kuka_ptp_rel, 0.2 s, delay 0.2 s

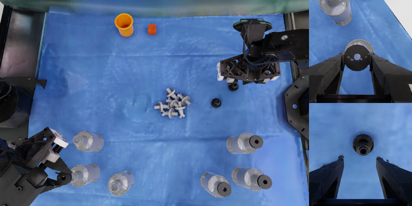R joints -20 -3 46 0 49 71, 80 -219 56, 1 1 -100, 0 -100 -1, 37. L joints -38 -30 44 0 44 -1, -186 222 194, -31 -41 -86, -80 60 0, 26. Camera -142 5 680, 24 4 -97, 1 -100 -4

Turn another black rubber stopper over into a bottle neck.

R: PTP_REL {A1 0.02, A2 0.73, A3 0.18, A4 0.00, A5 -0.88, A6 0.01}
R: GRIP(37.7)
L: PTP_REL {A1 -0.24, A2 0.40, A3 0.76, A4 0.21, A5 -1.15, A6 -0.36}
L: GRIP(0.0)
